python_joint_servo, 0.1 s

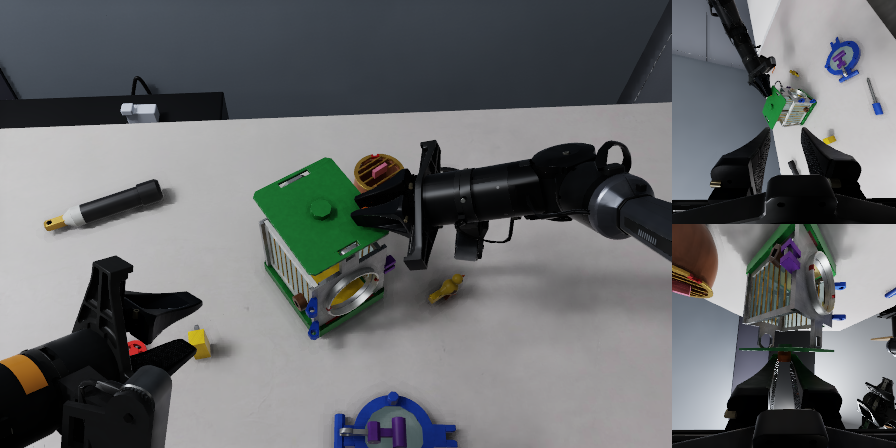R joints 16 112 -71 81 58 60, 400 -47 179, 24 86 -44, -97 25 -4, 16. L joints -34 51 -43 -27 38 111, 217 134 268, 60 -59 -54, -51 24 -83, 40. Camera -8 16 719, 59 -4 -81, -6 -100 0
right.servo_j([0.274, 1.951, -1.242, 1.405, 1.005, 1.053])
right.gripper.move(0.016)
left.servo_j([-0.600, 0.883, -0.758, -0.468, 0.662, 1.939])
left.gripper.move(0.040)

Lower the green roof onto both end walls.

right.servo_j([0.279, 1.954, -1.245, 1.383, 0.984, 1.074])
right.gripper.move(0.000)
left.gripper.move(0.041)
